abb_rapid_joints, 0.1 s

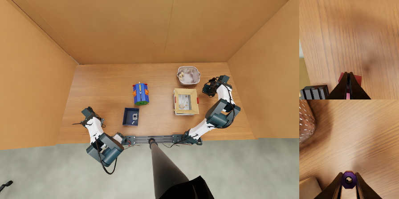R joints -32 114 85 -45 -12 -2, 387 -452 80, 35 3 -94, -44 -88 -19, 19. L joints 45 71 36 -44 -22 -26, 104 444 61, -15 37 -92, 94 -23 -25, 4. Camera 19 35 896, 35 -1 -94, -2 -100 0
T_ROB_R: MoveAbsJ [-31.6,113.9,84.8,-44.7,-12.1,-2.3], vmax, fine, tool0;
T_ROB_R: g_MoveTo 19.0;
T_ROB_L: MoveAbsJ [45.4,71.4,36.4,-44.2,-21.5,-26.0], vmax, fine, tool0;
T_ROB_L: g_MoveTo 4.3;

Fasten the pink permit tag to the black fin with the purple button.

T_ROB_R: MoveAbsJ [-30.7,110.3,87.5,-46.3,-14.9,-0.8], vmax, fine, tool0;
T_ROB_R: g_MoveTo 0.0;
T_ROB_L: MoveAbsJ [46.8,74.3,38.6,-46.4,-19.7,-23.6], vmax, fine, tool0;
T_ROB_L: g_MoveTo 0.0;
